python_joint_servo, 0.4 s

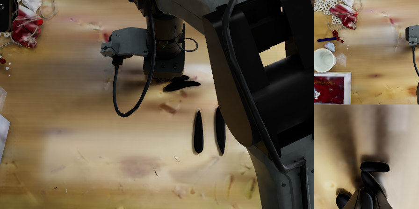R joints 26 126 93 -59 0 -61, 364 3 19, -3 0 -100, 100 -5 -3, 14. L joints 12 77 99 -84 5 12, 276 225 321, 49 1 -87, -1 -100 -2, 98. Camera -17 0 693, 43 2 -90, 2 -100 -1
right.servo_j([0.462, 2.196, 1.629, -1.029, -0.006, -1.060])
right.gripper.move(0.014)
left.servo_j([0.210, 1.339, 1.727, -1.460, 0.094, 0.211])
left.gripper.move(0.098)

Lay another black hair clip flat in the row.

right.servo_j([0.499, 2.025, 1.578, -1.098, -0.004, -0.643])
right.gripper.move(0.009)
